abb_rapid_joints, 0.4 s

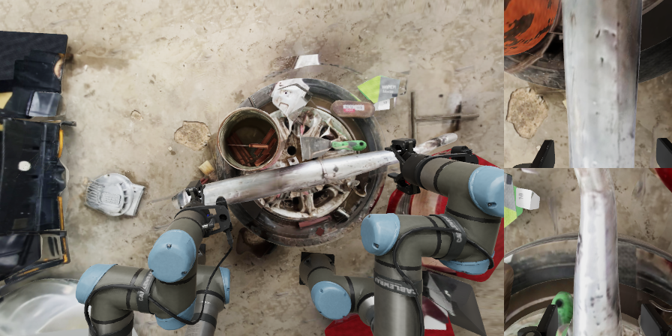R joints -88 -84 -104 -75 94 76, 478 -382 294, 12 4 -99, -96 -27 -12, 74. L joints -91 -63 -117 -83 94 73, 325 148 299, 12 3 -99, -96 -27 -12, 88. Camera 479 -12 990, -7 4 -100, 7 -100 -4
T_ROB_R: MoveAbsJ [-88.4,-83.9,-103.5,-75.2,93.5,75.9], vmax, fine, tool0;
T_ROB_R: g_MoveTo 74.1;
T_ROB_L: MoveAbsJ [-91.4,-62.7,-117.4,-82.6,93.6,72.8], vmax, fine, tool0;
T_ROB_L: g_MoveTo 87.6;

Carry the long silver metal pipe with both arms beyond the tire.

T_ROB_R: MoveAbsJ [-88.2,-86.2,-109.3,-67.2,93.6,76.0], vmax, fine, tool0;
T_ROB_R: g_MoveTo 75.2;
T_ROB_L: MoveAbsJ [-90.9,-64.3,-124.3,-74.2,93.6,73.2], vmax, fine, tool0;
